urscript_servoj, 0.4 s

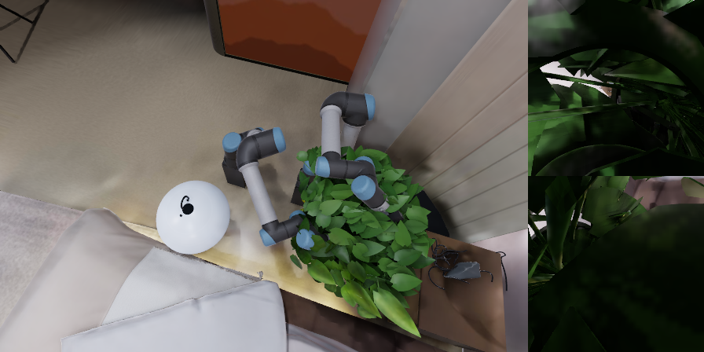R joints -141 -54 64 -131 -40 25, 425 508 427, -22 80 -55, 37 -46 -81, 11. L joints -170 -111 99 -97 -41 -7, 318 630 600, 8 79 -61, 47 -57 -67, 13. Camera 734 191 1629, -39 -13 -91, -31 95 0
servoj([-2.4565, -0.9342, 1.1107, -2.2911, -0.7026, 0.4303]) # right
rq_move(222) # right
servoj([-2.9667, -1.9373, 1.7344, -1.6987, -0.7092, -0.1285]) # left
rq_move(217) # left

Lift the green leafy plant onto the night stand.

servoj([-2.4555, -0.9350, 1.1135, -2.2936, -0.7005, 0.4284]) # right
rq_move(255) # right
servoj([-2.9731, -1.9406, 1.7261, -1.6939, -0.6991, -0.1308]) # left
rq_move(255) # left
